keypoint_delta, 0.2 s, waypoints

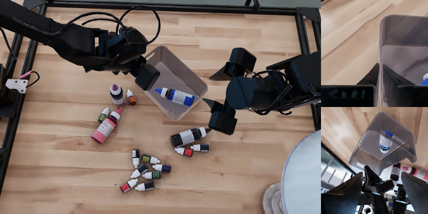R 121 595 288, -55 72 42, -32 29 -90, 49. L -47 683 417, 48 77 43, 69 -3 -72, 3. Camera 756, 0 93 38, 100 -1 0

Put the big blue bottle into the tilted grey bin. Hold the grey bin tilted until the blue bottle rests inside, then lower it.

R500500500501499504499502496 L494509506504498496511500490
